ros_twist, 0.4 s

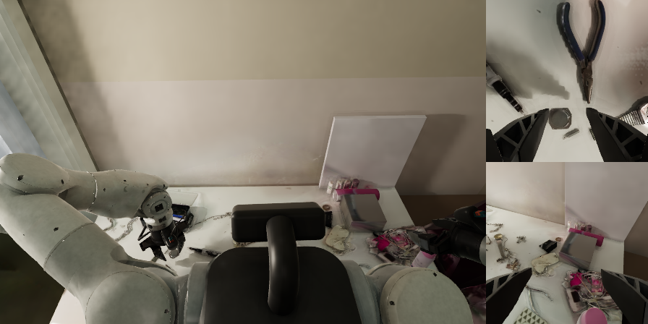R 252 -405 245, 76 30 -58, 38 -93 1, 80. L 326 279 37, -8 -4 -100, -55 83 1, 43. Camera -191 43 876, 75 1 -67, -1 -100 -1

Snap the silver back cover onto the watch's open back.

right_twist: {linear: {x: 0.000, y: 0.000, z: 0.000}, angular: {x: 0.00, y: 0.00, z: 0.00}}
right_gripper: {position: 0.080}
left_twist: {linear: {x: 0.017, y: 0.003, z: -0.001}, angular: {x: 0.05, y: -0.05, z: -0.02}}
left_gripper: {position: 0.044}
